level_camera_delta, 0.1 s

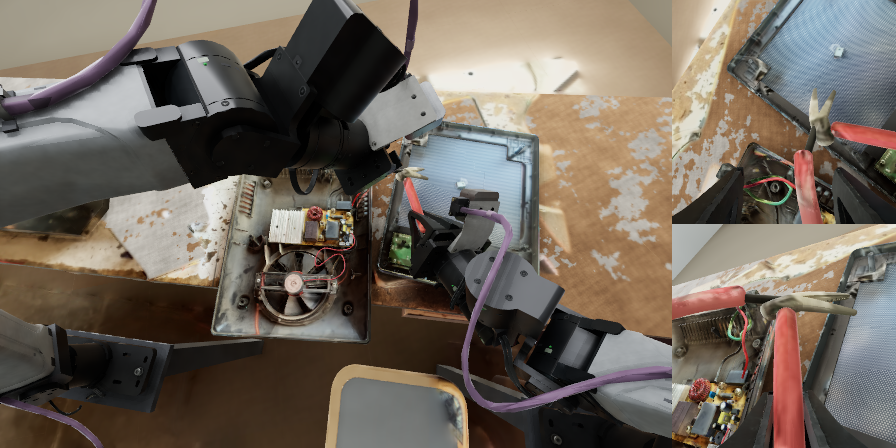R 103 403 166, -33 36 87, 90 41 17, 14. L 42 319 235, 51 74 44, 41 25 -88, 45. Camera 513, -6 93 37, 100 7 0

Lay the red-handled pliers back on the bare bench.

R510494511507509488486 L477515496483490507499
